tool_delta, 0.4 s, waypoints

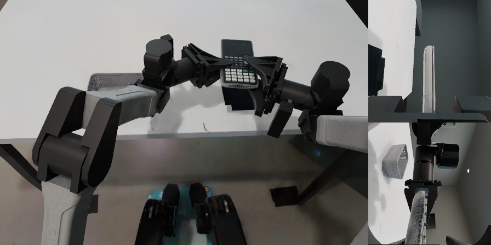R 157 438 496, -91 -1 41, 0 -100 -1, 55. L 115 456 516, 87 3 49, 2 -100 3, 19. Camera 614, 0 80 60, 100 -1 0

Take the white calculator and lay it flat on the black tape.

R500493497501500503499 L501507502499500501481
